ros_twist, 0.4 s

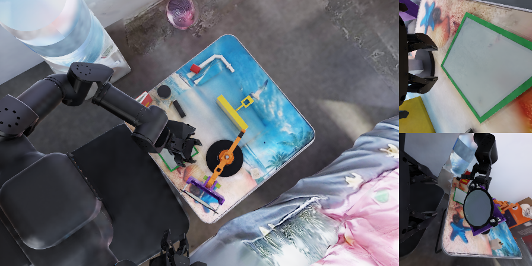R 127 -247 149, 50 71 -49, 37 -69 -62, 59. L 362 -64 34, 29 -42 -86, 82 58 0, 58. Camera 313 -153 1497, 7 9 -99, 78 -62 0

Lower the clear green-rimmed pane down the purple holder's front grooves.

right_twist: {linear: {x: 0.000, y: 0.000, z: 0.000}, angular: {x: 0.00, y: 0.00, z: 0.00}}
right_gripper: {position: 0.060}
left_twist: {linear: {x: -0.002, y: 0.002, z: -0.038}, angular: {x: 0.00, y: 0.00, z: 0.00}}
left_gripper: {position: 0.057}
